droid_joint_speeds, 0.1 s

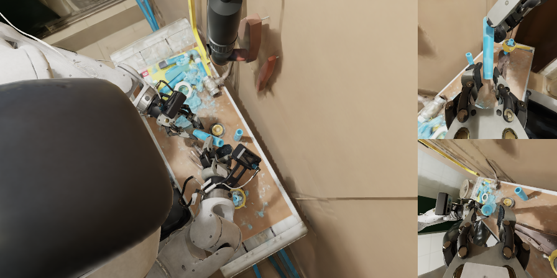R joints -105 -90 72 -128 -51 -5 63, 294 43 185, 41 80 -43, 45 -59 -67, 49. L joints 110 -43 -64 -110 75 -18 21, 265 101 126, 53 -83 -17, -84 -54 0, 21. Camera 213 -76 1070, 8 15 -99, 90 -45 0

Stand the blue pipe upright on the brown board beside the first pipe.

[-0.03, 0.01, 0.03, 0.01, 0.05, -0.03, -0.03, 0.93, 0.00, 0.00, 0.00, 0.00, 0.00, 0.00, 0.01, 0.96]
